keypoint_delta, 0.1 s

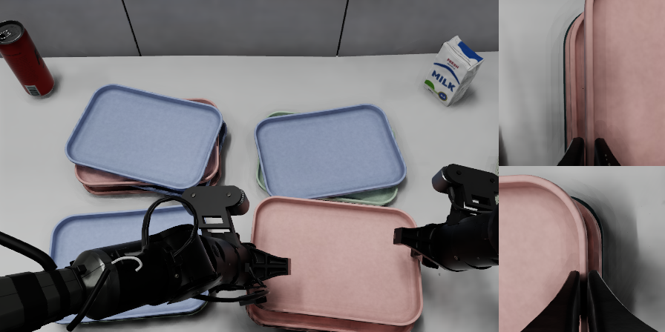R 229 637 231, -21 94 28, 96 25 -11, 4. L -10 638 209, 26 92 29, 96 -24 -11, 5. Camera 724, -1 87 50, 100 1 0

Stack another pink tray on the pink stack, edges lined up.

R498506492505503498497500499 L498505492496501499505500498
